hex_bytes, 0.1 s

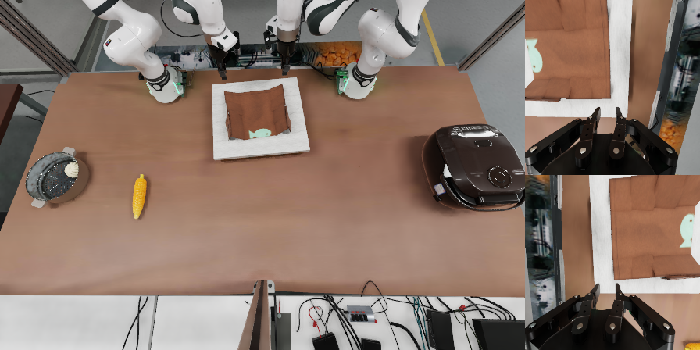R -193 833 792, 0 100 0, 10 0 -99, 36. L 89 834 814, 1 100 0, -10 0 100, 35. Camera 1052, -1 94 33, 100 1 0

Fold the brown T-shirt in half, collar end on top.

80480A8288008008009968017FE8248008008009A2
